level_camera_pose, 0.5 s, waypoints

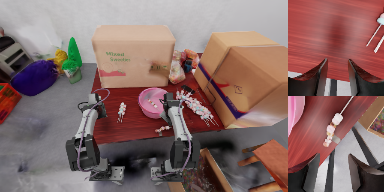R 181 731 398, 25 94 25, 66 2 -75, 55. L -296 752 441, -16 86 48, 95 -1 32, 38. Camera 889, 2 76 65, 100 -2 0
R545683349525594525566502425055 L426688360484586548595499532038

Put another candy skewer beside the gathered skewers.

R543700351541591513532499405054 L410683333480590538588499548038
